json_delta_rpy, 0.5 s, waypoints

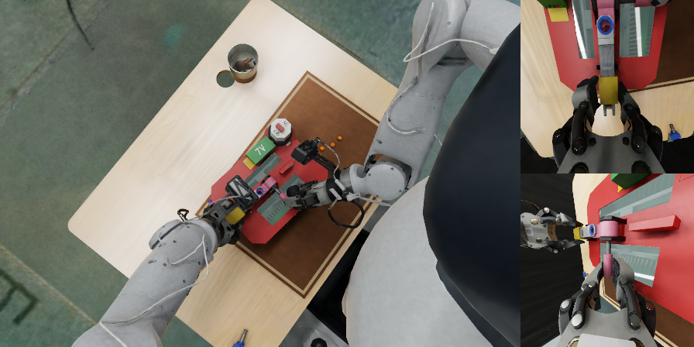R 240 -28 88, 56 60 -57, -8 -64 -76, 15. L 319 81 88, -7 -45 -89, -99 17 -1, 30. Camera 224 105 1109, 10 -14 -98, -80 -60 0

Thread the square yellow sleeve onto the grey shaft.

{"right": {"position": {"x": 0.1, "y": 0.1, "z": 0.1}, "rotation": {"roll": 0.1, "pitch": -0.1, "yaw": 0.0}, "grip": 0.00}, "left": {"position": {"x": -1.9, "y": -8.2, "z": 0.2}, "rotation": {"roll": -0.1, "pitch": 0.0, "yaw": -0.1}, "grip": 0.00}}
